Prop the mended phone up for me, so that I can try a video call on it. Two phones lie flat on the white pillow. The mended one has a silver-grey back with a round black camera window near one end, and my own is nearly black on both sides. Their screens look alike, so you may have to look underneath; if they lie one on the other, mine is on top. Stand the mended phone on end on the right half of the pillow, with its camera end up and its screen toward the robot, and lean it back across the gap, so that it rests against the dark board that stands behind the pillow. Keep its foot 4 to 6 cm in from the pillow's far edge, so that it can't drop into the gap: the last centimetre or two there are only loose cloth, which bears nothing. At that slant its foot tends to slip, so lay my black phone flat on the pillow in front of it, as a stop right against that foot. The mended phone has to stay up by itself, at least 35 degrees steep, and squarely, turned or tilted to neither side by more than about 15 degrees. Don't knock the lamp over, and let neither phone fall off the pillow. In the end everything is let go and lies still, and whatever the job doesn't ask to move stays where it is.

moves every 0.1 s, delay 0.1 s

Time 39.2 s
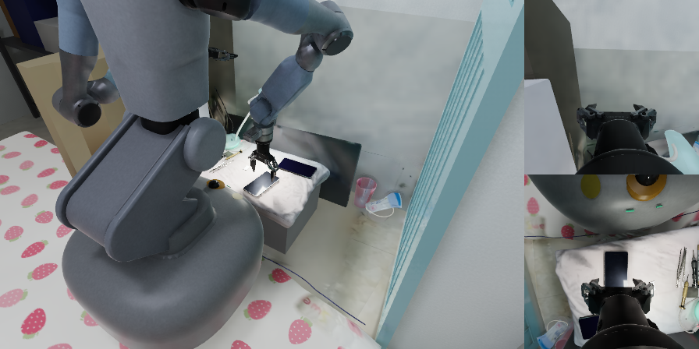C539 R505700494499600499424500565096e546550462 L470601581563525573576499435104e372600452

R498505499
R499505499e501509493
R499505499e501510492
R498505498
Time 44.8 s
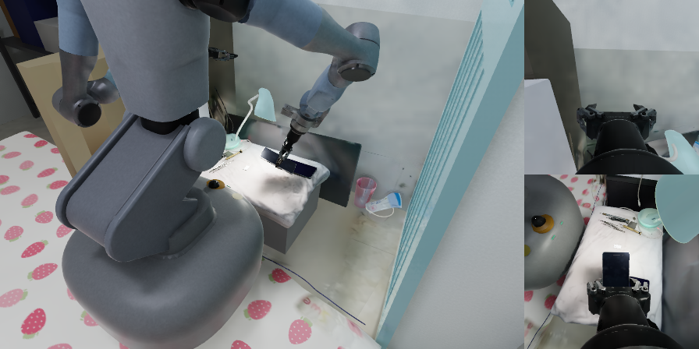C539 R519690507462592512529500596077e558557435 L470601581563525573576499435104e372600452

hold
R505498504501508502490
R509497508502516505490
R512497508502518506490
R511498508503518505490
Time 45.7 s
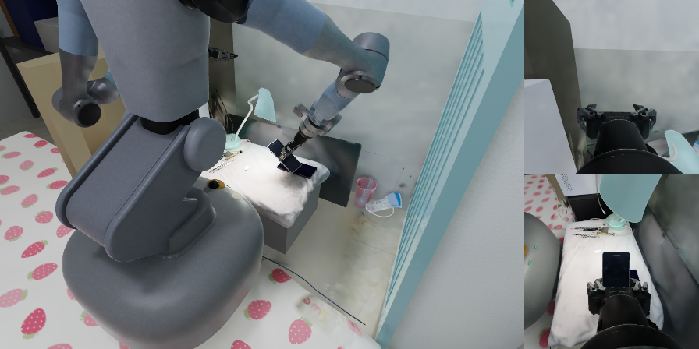C539 R525688514461585535566500575077e560560424 L470601581563525573576499435104e372600452

R509496508505518504490
R509496508505518504490
R508497507505518504490
R508496509506518504490
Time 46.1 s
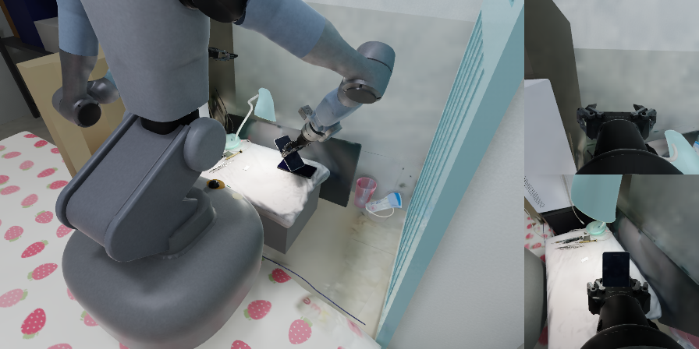C539 R530686518468580550584499554077e560562416 L470601581563525573576499435104e372600452

R508496509506518504490
R509495509506518503490
R509495510506518503490
R508495510506518503490
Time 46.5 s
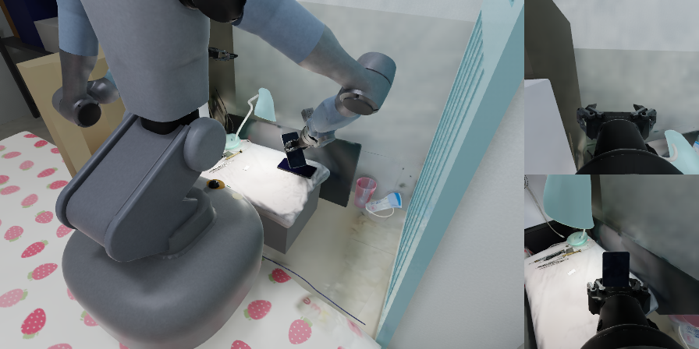C539 R535685523481574564596499529077e558566409 L470601581563525573576499435104e372600452

R509496510507518502490
R507496511507518501490
R506498512506518501490
R506497513507517501490
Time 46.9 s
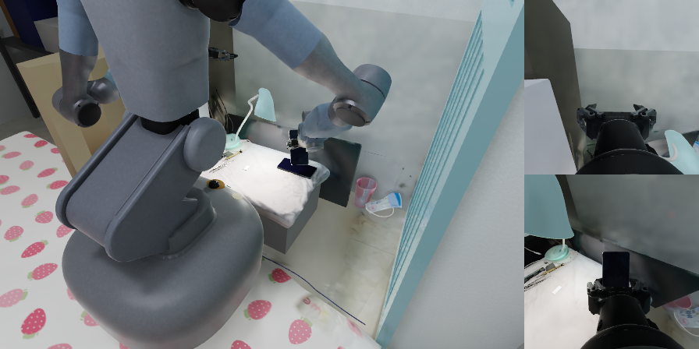C539 R540684527499568573600499502077e554571405 L470601581563525573576499435104e372600452

R508497514507517500490
R510500513507518500490
R510501515507518499490
R511503514506518499490
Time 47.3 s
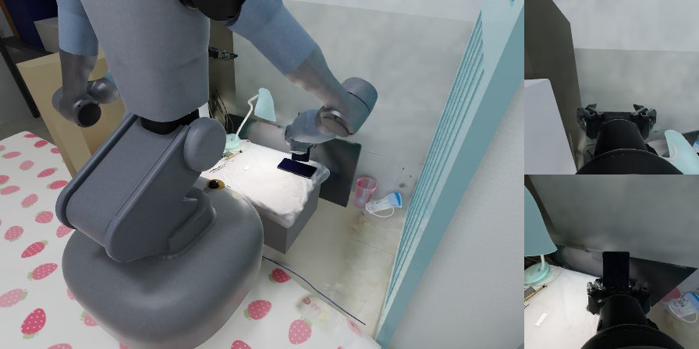C539 R545683533519560577597500476077e547578406 L470601581563525573576499435104e372600452

R511505515506519498490
R511505515505517498490
R505505510503510499490
R507504507502505499490
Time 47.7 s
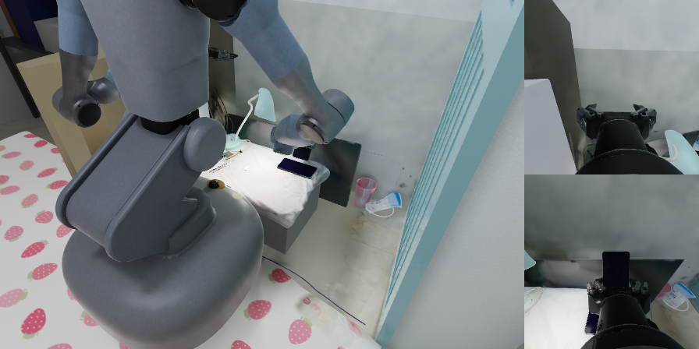C539 R549685540539554575589500454077e538586412 L470601581563525573576499435104e372600452

R508505506501503499490
R504504508
R504501509501502500490
R504501508
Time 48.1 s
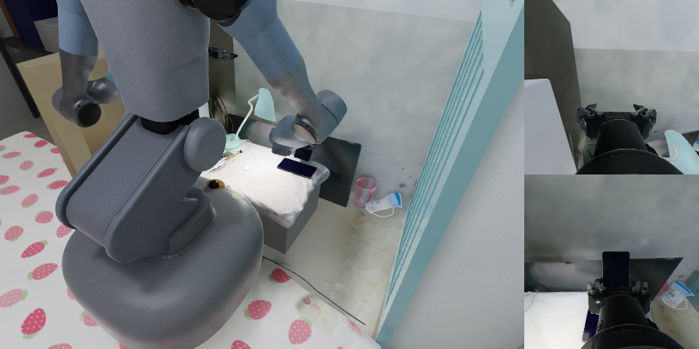C539 R551687541542553573587500450077e535588416 L470601581563525573576499435104e372600452

R503501507
R503501507501501499490
R503500507
R501500507
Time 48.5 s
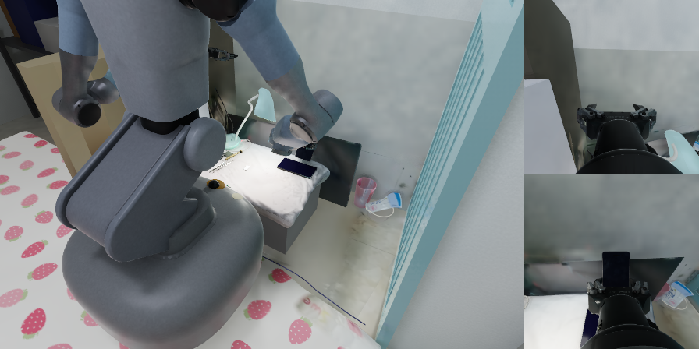C539 R553688543544553573586500448077e534589418 L470601581563525573576499435104e372600452

R502498505
R501497503
R500497503
R499497503
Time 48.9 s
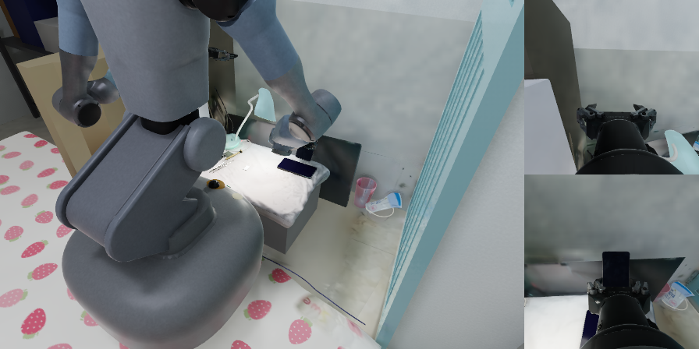C539 R553689544545553572585499448077e533589419 L470601581563525573576499435104e372600452

R499497503
R500498503
R500499502
hold
hold
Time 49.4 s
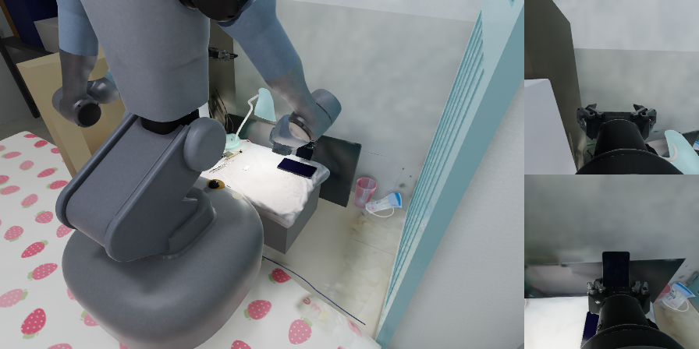C539 R553688545544552573586500448077e533589420 L470601581563525573576499435104e372600452

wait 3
R499506499
R499510498499501501490
R499512497
R500508497
R500507498499500501490
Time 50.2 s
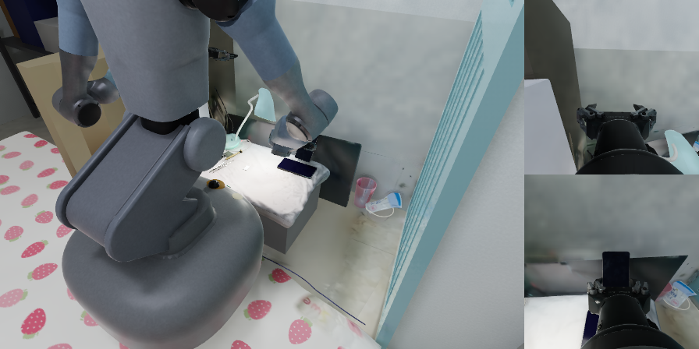C539 R553691545544553572585500448077e531590421 L470601581563525573576499435104e372600452

R500507498
R501507499498500501490
R501506499497500501490
R501505500497500502490
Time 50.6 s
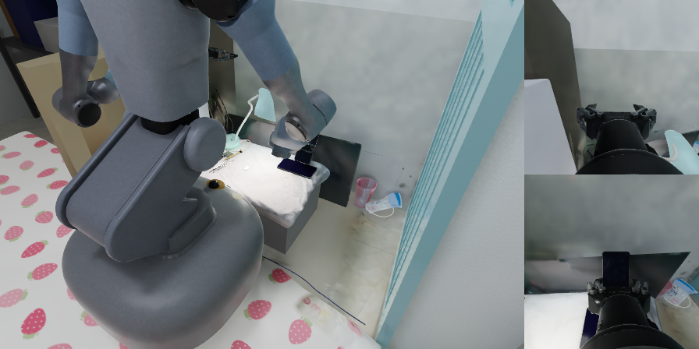C539 R553693544544555572585500448077e531590422 L470601581563525573576499435104e372600452

R500504500496501503490
R500504498495501503490
R499504497496500502490
R499503497496500502490
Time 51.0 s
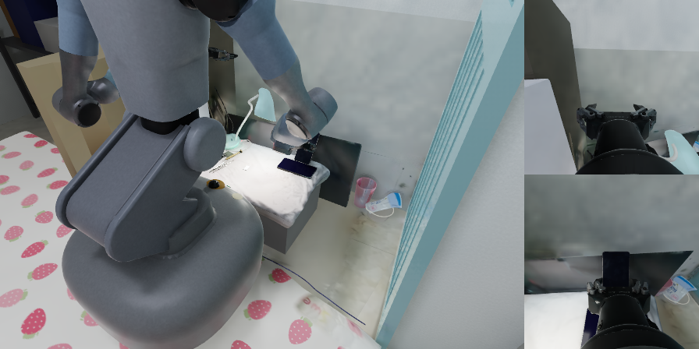C539 R553694545542559569585500448077e531590423 L470601581563525573576499435104e372600452

R501503497496500502490
R501503498497500501490
R502502498
R502502497
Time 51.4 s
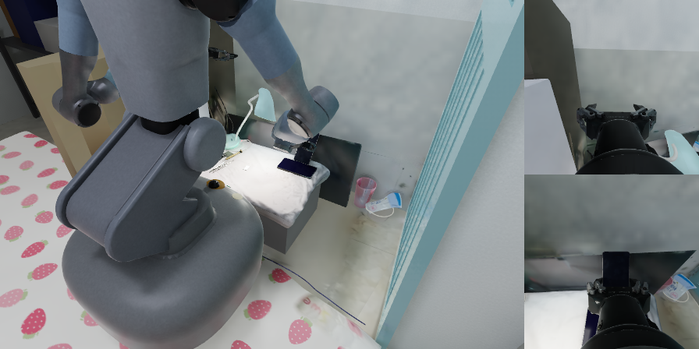C539 R552695545541562567585500448077e532589423 L470601581563525573576499435104e372600452

R501502497
R501502497
R501502497
R501502497
R501502498
R501502498
R501501498
R501501498
R501501498
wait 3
R500501499500500500519
R500501499500500500519
R500500500500500500516
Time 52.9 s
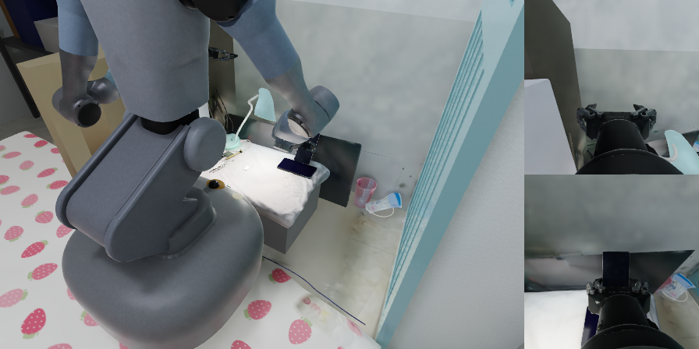C539 R553695544541563566585499448085e532589423 L470601581563525573576499435104e372600452

R497499503501500501505
R497498503
R498498503
R498498503
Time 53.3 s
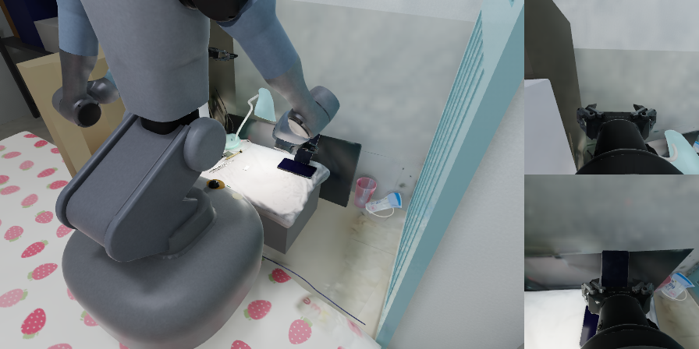C539 R553696543541563566585500448095e533589422 L470601581563525573576499435104e372600452

R494492494
R490486486
R486486476
R481487472
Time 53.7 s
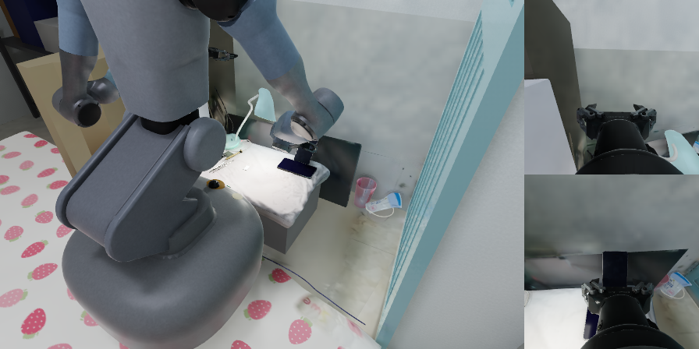C539 R551692540541563566585500447095e535588418 L470601581563525573576499435104e372600452

R481490476
R480492476
R482493475
R482496474
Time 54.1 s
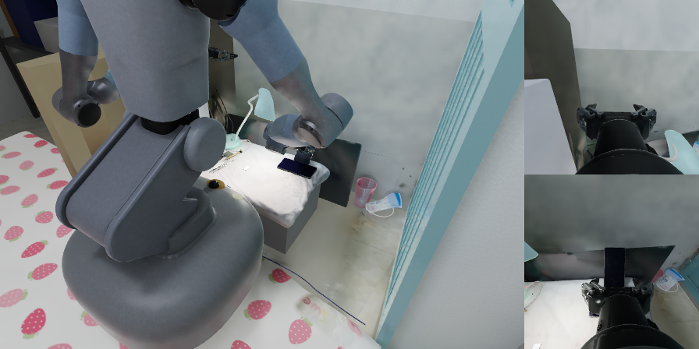C539 R545688530541563566585500447095e537587408 L470601581563525573576499435104e372600452

R488497484
R491497488
R493497487
R492499485
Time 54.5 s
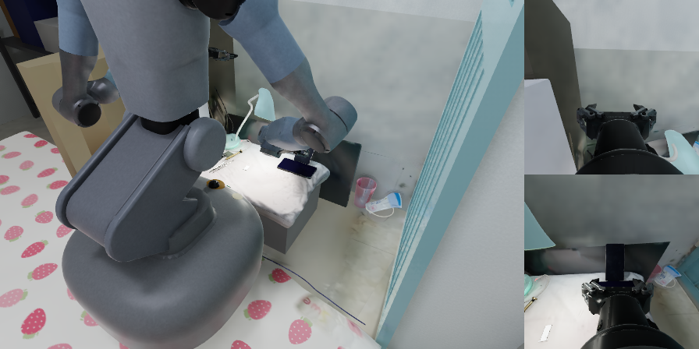C539 R540686523541563566585501447095e538586403 L470601581563525573576499435104e372600452

R493499489
R495498492
R497499492
R497500493
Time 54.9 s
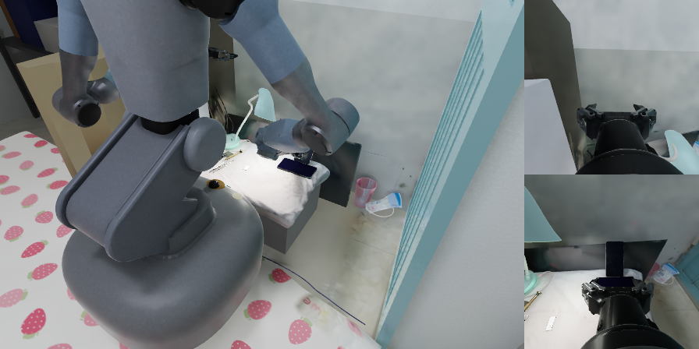C539 R537686519541563566585501447095e538585400 L470601581563525573576499435104e372600452

R497500493
R497499494
R498499494
R498500495
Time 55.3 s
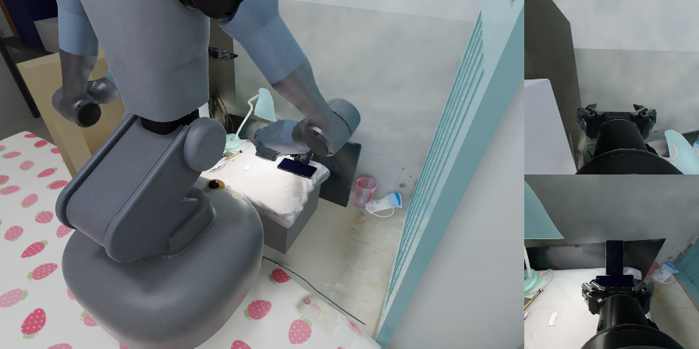C539 R536686517541563566585501447095e539585398 L470601581563525573576499435104e372600452

R499500496
R500500498
hold
hold
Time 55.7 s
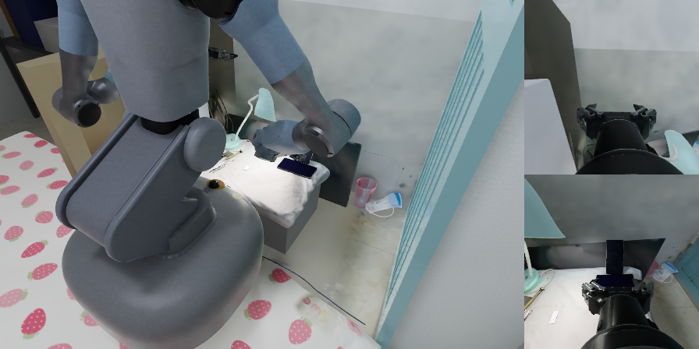C539 R536685516540563566585501447095e539585398 L470601581563525573576499435104e372600452

hold
hold
hold
hold
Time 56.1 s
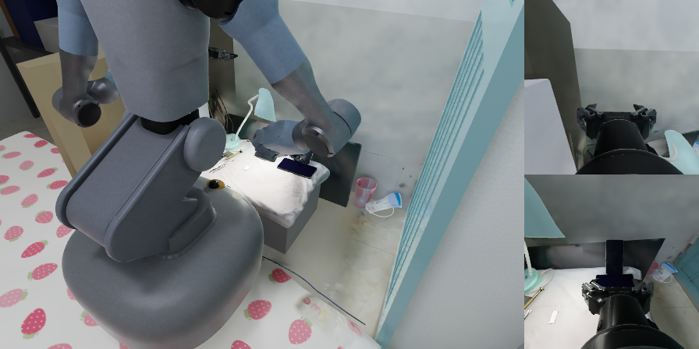C539 R536685516541563566585501447095e539585397 L470601581563525573576499435104e372600452

hold
hold
hold
hold
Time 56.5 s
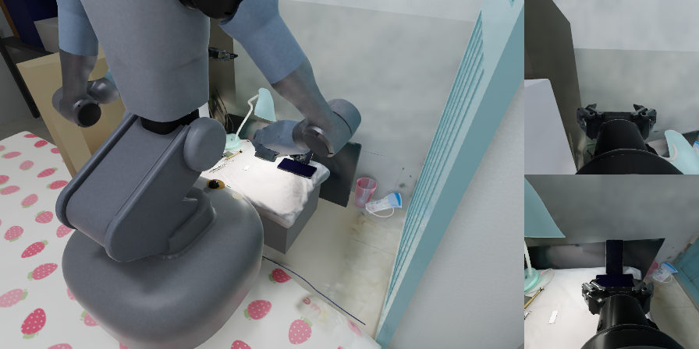C539 R536685516541563566585500447095e539585397 L470601581563525573576499435104e372600452

hold
hold
hold
hold
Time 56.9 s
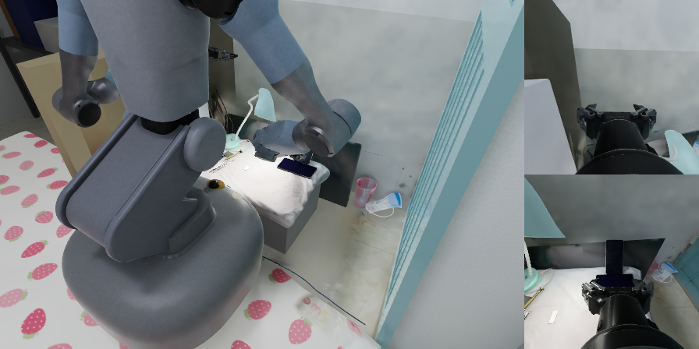C539 R536685516541563566585500447095e539585397 L470601581563525573576499435104e372600452

done
